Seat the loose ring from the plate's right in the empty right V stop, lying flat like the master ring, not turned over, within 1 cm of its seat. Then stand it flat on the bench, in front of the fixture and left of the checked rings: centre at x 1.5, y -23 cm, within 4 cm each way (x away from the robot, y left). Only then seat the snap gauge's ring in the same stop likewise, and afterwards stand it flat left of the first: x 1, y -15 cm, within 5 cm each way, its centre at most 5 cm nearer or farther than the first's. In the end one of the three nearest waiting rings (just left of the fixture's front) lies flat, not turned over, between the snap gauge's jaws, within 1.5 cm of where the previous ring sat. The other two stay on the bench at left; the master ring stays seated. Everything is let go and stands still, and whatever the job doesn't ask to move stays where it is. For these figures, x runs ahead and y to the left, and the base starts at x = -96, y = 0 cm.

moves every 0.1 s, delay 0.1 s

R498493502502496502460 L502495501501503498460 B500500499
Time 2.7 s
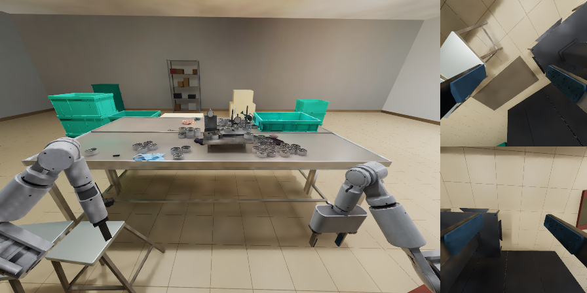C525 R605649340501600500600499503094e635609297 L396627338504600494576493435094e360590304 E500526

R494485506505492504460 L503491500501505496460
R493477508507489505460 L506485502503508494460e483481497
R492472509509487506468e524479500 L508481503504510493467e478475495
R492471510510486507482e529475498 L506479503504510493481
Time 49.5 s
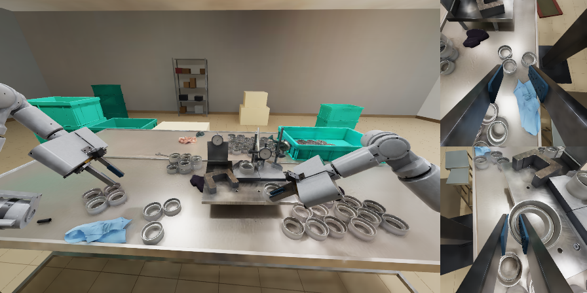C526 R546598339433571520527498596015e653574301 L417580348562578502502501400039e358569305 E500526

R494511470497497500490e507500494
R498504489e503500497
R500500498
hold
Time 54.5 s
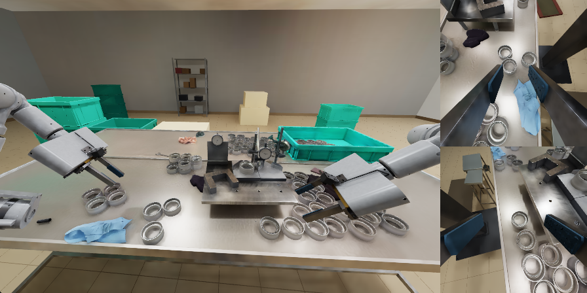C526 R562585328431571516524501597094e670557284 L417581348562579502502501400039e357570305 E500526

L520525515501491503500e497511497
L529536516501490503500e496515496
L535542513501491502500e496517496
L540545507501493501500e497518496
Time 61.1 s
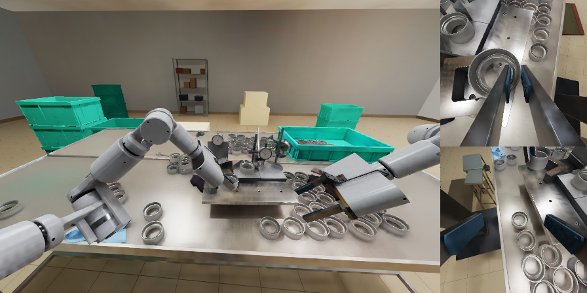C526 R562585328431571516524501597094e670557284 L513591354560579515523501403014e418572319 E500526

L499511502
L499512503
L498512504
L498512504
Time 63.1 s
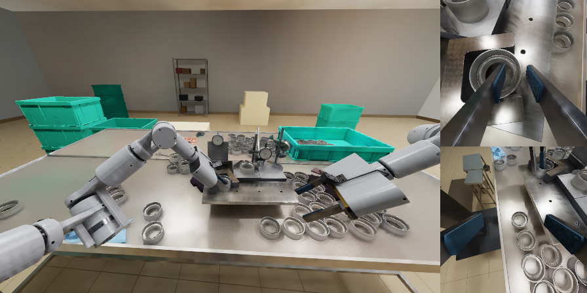C526 R562585328431571516524501597094e670557284 L508603367560579515523501403033e415575319 E500526

hold
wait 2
L499490500
L498480499
L495475499500500500540
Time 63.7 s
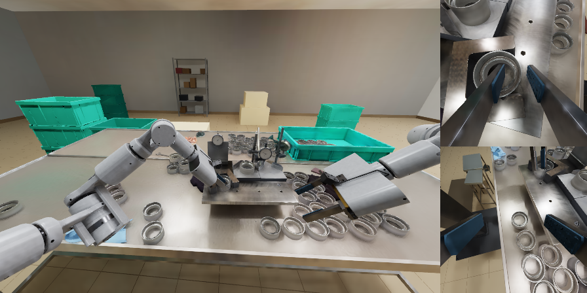C526 R562585328431571516524501597094e670557284 L507600367560579515523501403033e415574319 E500526

L491473498500500500540
L487474497500500500540
L485475497500500500536
L486480498500500500523
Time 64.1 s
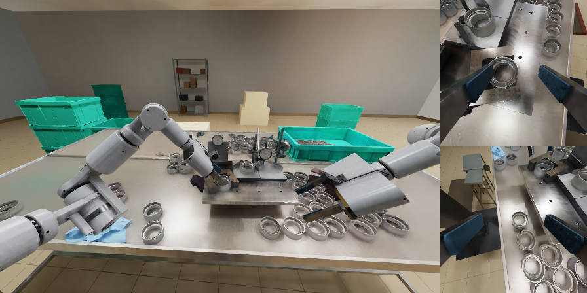C526 R562585328431571516524501597094e670557284 L503588366560579515523501403084e413566320 E500526

L488485498500500500510
L493493498
L498498499e502504500
Le503504500
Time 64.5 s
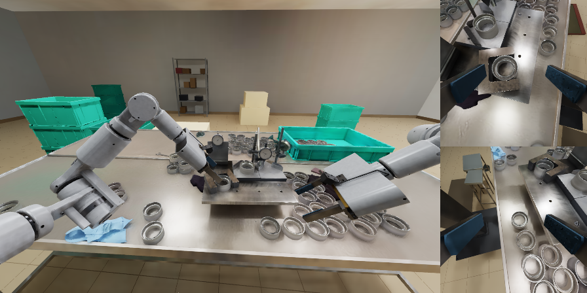C526 R562585328431571516524501597094e670557284 L499584365560579515524501403094e411564320 E500526

hold
hold
hold
hold
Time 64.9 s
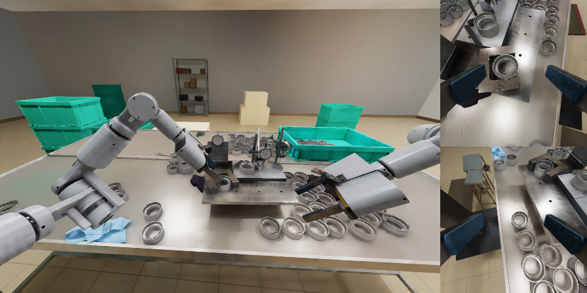C526 R562585328431571516524501597094e670557284 L499584365560579515524501403094e412564320 E500526

hold
hold
hold
hold
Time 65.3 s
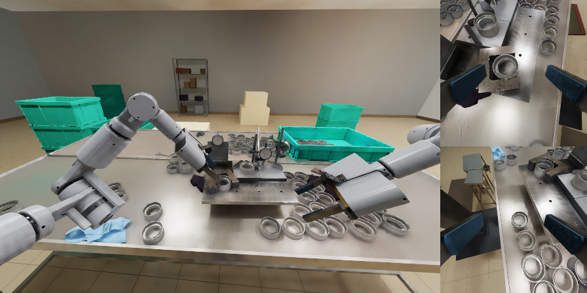C526 R562585328431571516524501597094e670557284 L499584365560579515524501403094e412564320 E500526

hold
hold
hold
hold
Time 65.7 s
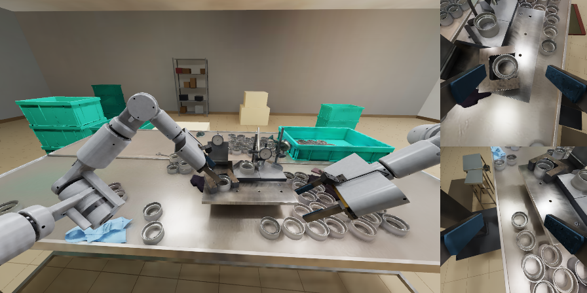C526 R562585328431571516524501597094e670557284 L499584365560579515524501403094e412564320 E500526

hold
hold
hold
hold
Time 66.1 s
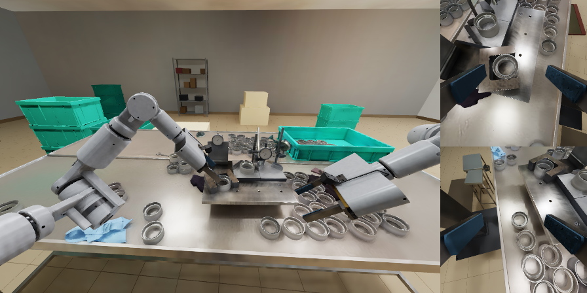C526 R562585328431571516524501597094e670557284 L499584365560579515524501403094e412564320 E500526

done
